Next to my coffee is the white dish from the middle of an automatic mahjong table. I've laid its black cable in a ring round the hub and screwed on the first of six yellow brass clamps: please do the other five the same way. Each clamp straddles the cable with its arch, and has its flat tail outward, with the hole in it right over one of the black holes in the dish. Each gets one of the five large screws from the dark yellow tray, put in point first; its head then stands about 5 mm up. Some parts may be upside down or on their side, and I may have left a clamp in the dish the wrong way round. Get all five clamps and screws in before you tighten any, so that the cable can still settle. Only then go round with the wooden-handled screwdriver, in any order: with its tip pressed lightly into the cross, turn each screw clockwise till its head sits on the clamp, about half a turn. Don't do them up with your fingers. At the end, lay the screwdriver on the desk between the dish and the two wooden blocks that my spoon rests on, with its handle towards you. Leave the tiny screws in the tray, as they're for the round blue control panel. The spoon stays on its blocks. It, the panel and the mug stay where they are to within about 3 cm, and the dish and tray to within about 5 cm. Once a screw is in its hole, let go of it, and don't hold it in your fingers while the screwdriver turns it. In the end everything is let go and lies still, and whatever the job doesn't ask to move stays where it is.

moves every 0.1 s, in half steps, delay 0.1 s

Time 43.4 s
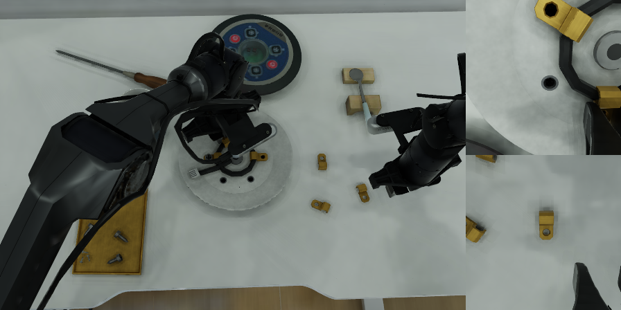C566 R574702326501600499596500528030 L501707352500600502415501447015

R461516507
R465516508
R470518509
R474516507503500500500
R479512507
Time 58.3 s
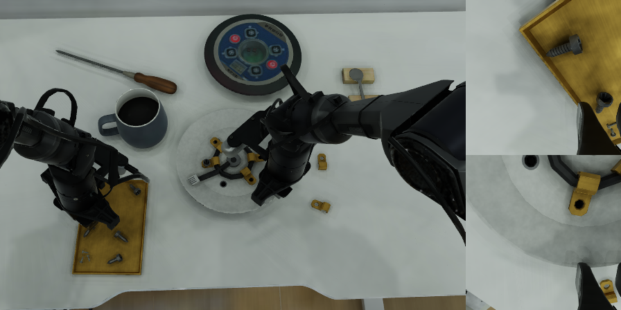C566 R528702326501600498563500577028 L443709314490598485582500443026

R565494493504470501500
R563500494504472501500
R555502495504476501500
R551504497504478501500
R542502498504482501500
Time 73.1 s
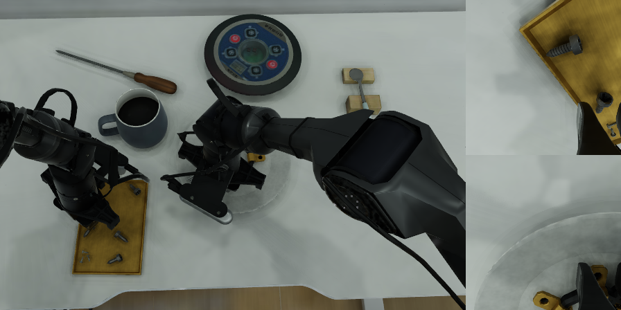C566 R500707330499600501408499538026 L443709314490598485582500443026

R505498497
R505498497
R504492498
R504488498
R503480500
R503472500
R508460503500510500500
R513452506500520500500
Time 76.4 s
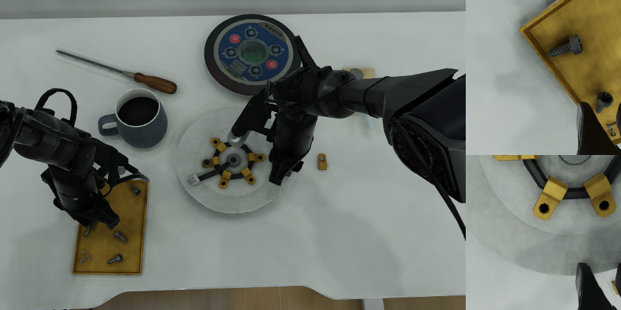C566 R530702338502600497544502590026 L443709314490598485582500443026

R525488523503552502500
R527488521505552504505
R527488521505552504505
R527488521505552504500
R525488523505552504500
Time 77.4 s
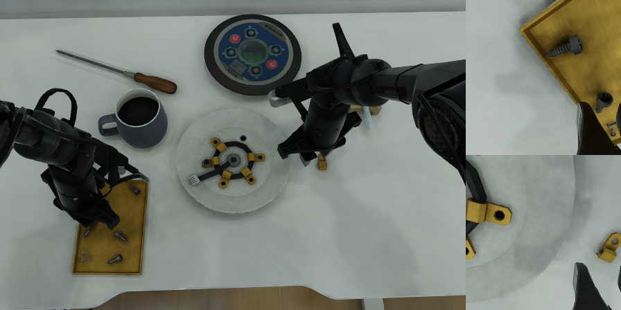C566 R542702342501600497593500537030 L443709314490598485582500443026

R527486521506552502500
R528492522505552504500
R530498524505552504500
R521508519503536502500
R512514514503522502500
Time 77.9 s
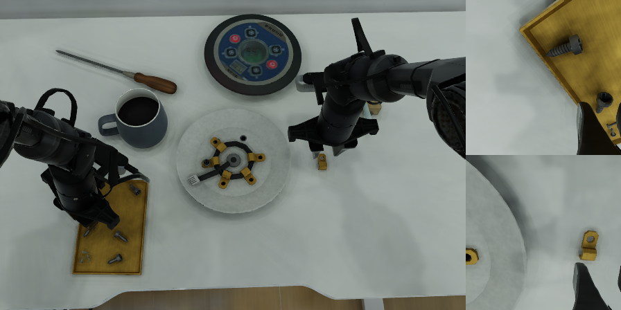C566 R547703345501600499600499504030 L443709314490598485582500443026

R505520509502510501500
R503518510502506501500
R503516510504506501500
R502514514504506501500
R502512514504506501500
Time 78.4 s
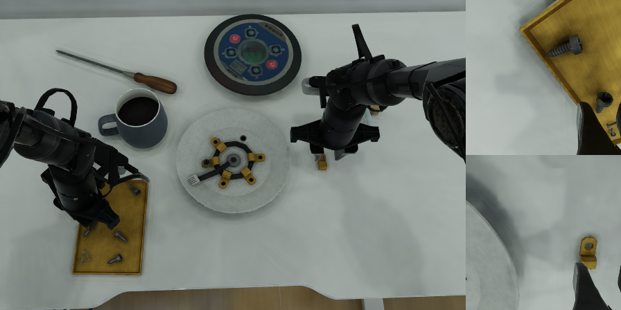C566 R547707344501600499600499500030 L443709314490598485582500443026

R501512511
R502504514
R500498516
R499494517
R499494517
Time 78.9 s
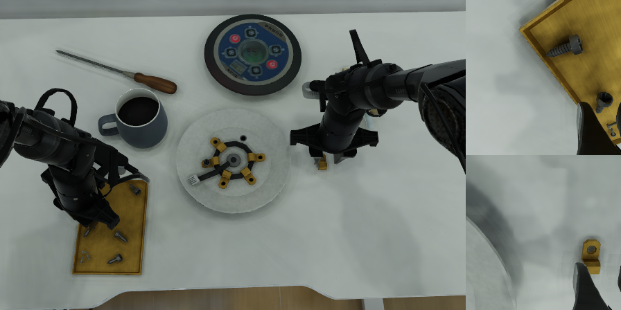C566 R548709343501600498600499499030 L443709314490598485582500443026

R499494517
R500496516
R501498511
R502498504
hold
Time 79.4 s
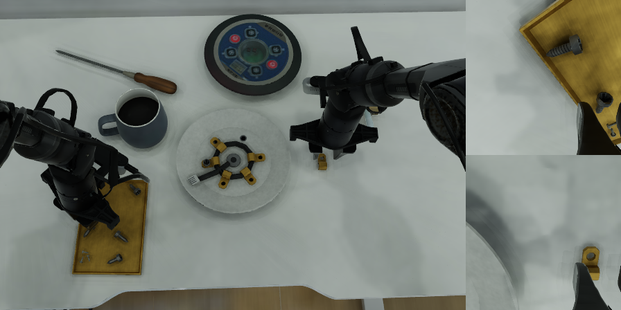C566 R548709346500600500600500498030 L443709314490598485582500443026

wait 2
R500510500500502500500
R500518503500504500500
R499524504
R499522504499504502500
R499518504
R499516504
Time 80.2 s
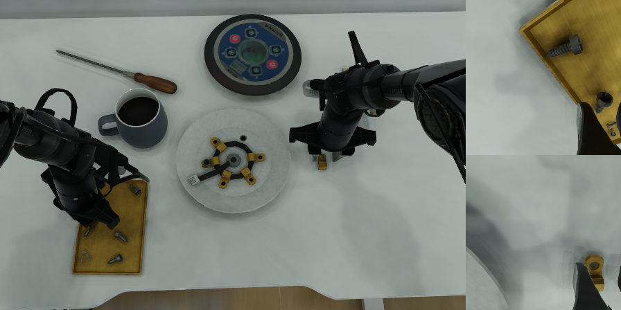C566 R548712346501600500600499496030 L443709314490598485582500443026

R498516503
R496514502
R497514500
R497510500
R497506500
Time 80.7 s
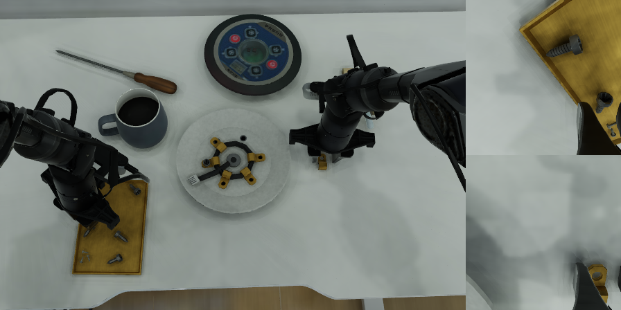C566 R548715346501600500600499496030 L443709314490598485582500443026

R497506500
R497506500
R498506499
R497506498
R498506499
R498506499
R500506497
R500506497
R500506497
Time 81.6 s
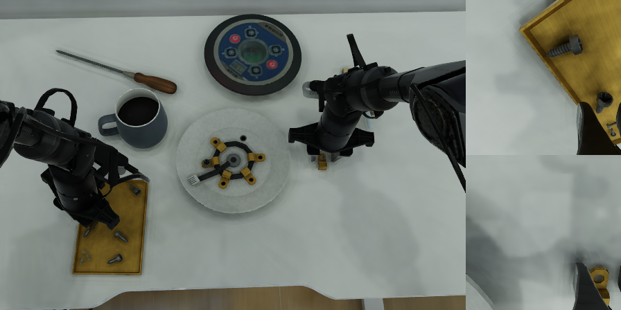C566 R548715347500600500600500495030 L443709314490598485582500443026

R500504497500500500478
R500504497500500500478
R502506494498500499489
R503506492498500499494
R503504492498500499494
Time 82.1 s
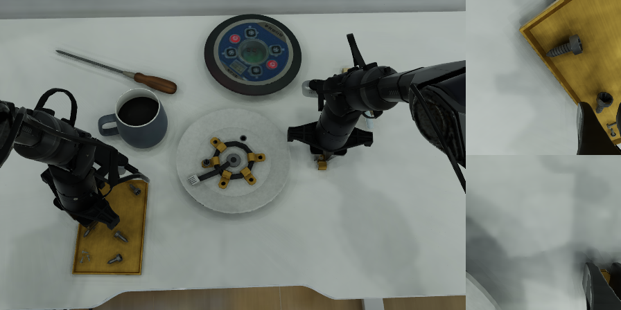C566 R547715347499600501600501494015 L443709314490598485582500443026

R503504492498500499494
R505458494
R505412494
R473396499497506498490
R439392513498512499490
R414418518498518499490
R402438517500520500490
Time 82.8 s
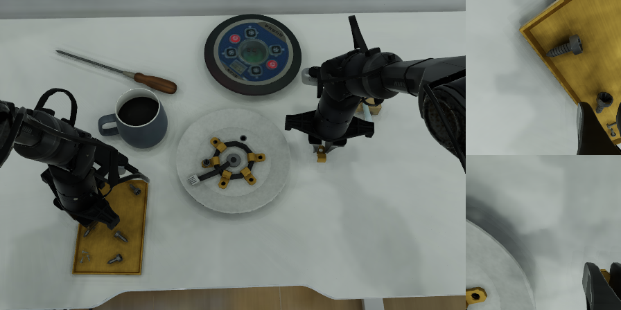C566 R541703348500600499599499489015 L443709314490598485582500443026

R405450517500522500490
R438468507500516500490
R439470506500518500490
R430468508500518500490
R424466512502522501490
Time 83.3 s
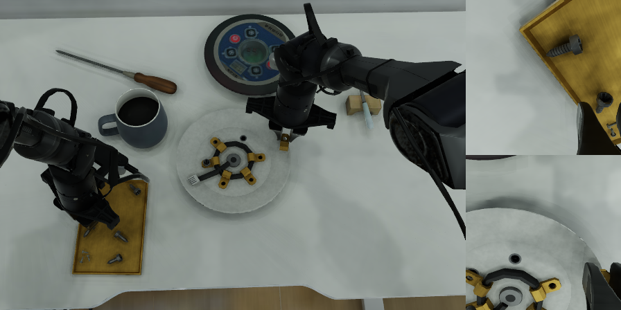C566 R526699351501600499597499476015 L443709314490598485582500443026

R434466506502516501490
R445468505502514501490
R453470504502512501490
R459472506502512501490
R463472504502510501490
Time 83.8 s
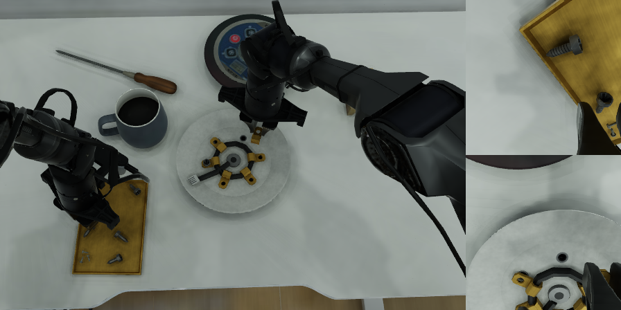C566 R515697352500600500594500466015 L443709314490598485582500443026

R469472504502508501490
R473472502
R482480501
R487486500
R490490500
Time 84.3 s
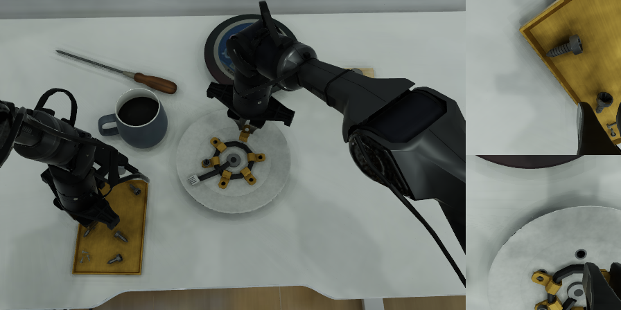C566 R512698353500600500593500462015 L443709314490598485582500443026

R490492503
R489486504
R489480504
R488476506
R488474506
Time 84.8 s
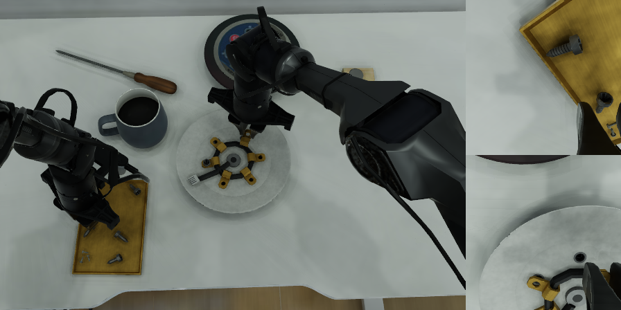C566 R513700352501600499593499462014 L443709314490598485582500443026

R488474506
R488474506
R489476504
R493480502
R496484502
R499490502
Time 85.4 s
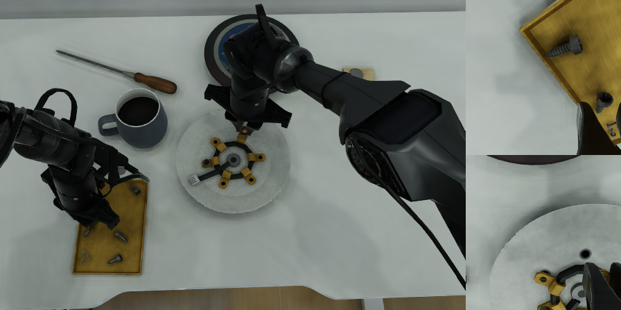C566 R511698353500600501593501462014 L443709314490598485582500443026

R502496501
hold
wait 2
R502514501
R502528504
R502528504
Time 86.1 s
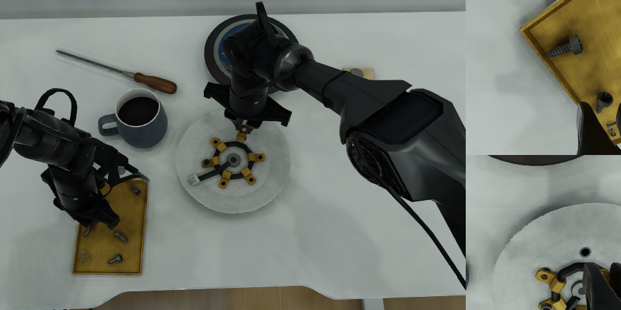C566 R511697353500600500593500462014 L443709314490598485582500443026

R503536502
R502538501
R500538503
R500532503
R500528503
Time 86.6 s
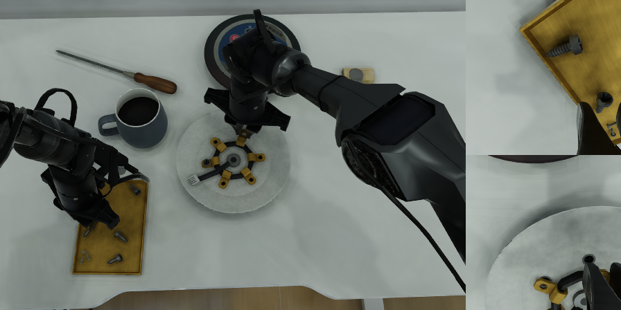C566 R511702353500600500593500462014 L443709314490598485582500443026

R500526503
R502526501
R502526501
R502526501
R503528500
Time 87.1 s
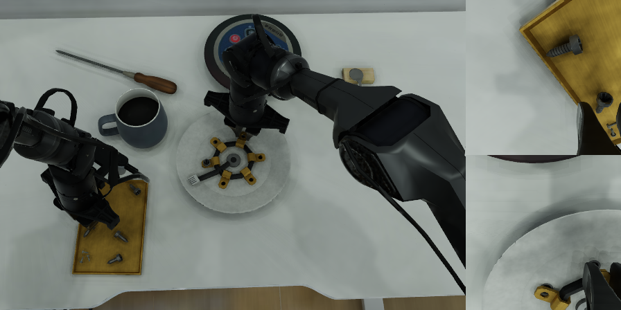C566 R511704353500600500593500462014 L443709314490598485582500443026

R502524501
R502518501
R502518501
R503518500
R503518500
R501518498
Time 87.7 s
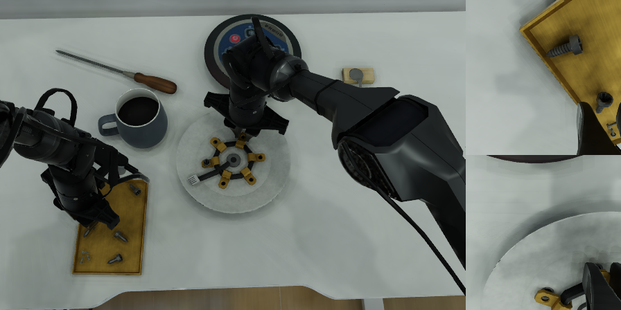C566 R511705353500600501593500463014 L443709314490598485582500443026

R502516497
R504514495
R505512494
R502504494
R501502496
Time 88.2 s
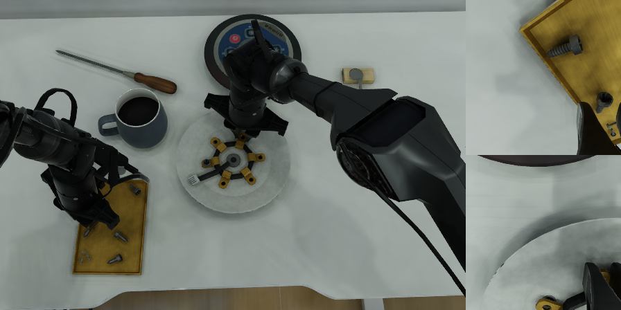C566 R511707354500600501593501463014 L443709314490598485582500443026

R501502496
R502502497
hold
hold
R501502498500502500514
R501502498500500500513
R501502498500500500509
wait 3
R501496498
R501490498
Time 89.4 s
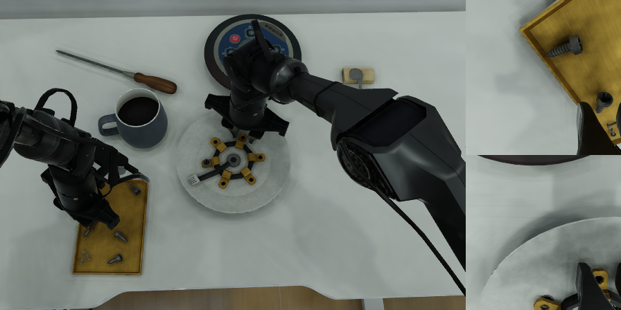C566 R511707353500600501593501463026 L443709314490598485582500443026

R500482497
R498474499
R494458501500490500500
R488444503502480501500
R481444505504466501500
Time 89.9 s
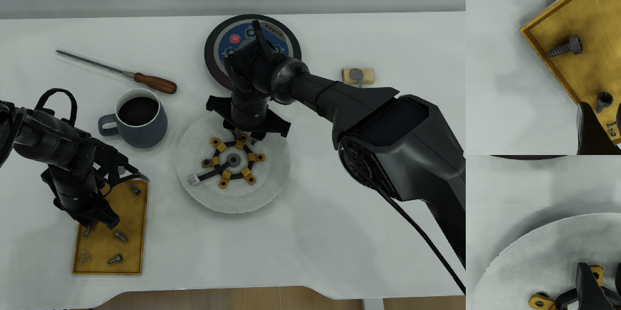C566 R512706352501600500594499465026 L443709314490598485582500443026

R473452509508456503500
R467462507508450503500
R463464509509448505500
R461464510509448505500
R464466510509448505500
